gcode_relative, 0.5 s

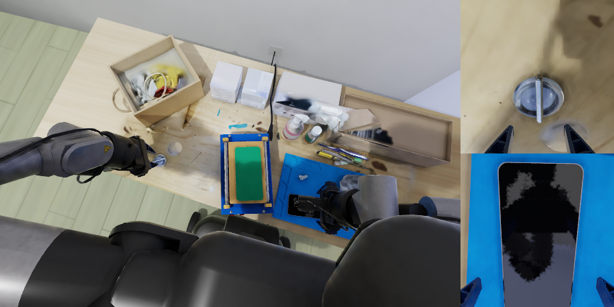R 189 -160 62, -2 1 -100, 99 17 -2, 85. L 199 412 52, 12 -17 -98, 83 55 0, 37. Camera 127 127 769, 21 5 -98, 27 -96 1

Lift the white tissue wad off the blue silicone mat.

T1 G91 G1 X69.3 Y32.1 Z-3.1 A7.6 B1.7 C8.7 S85.9
T2 G91 G1 X0.0 Y0.0 Z0.0 A0.0 B0.0 C0.0 S37.6
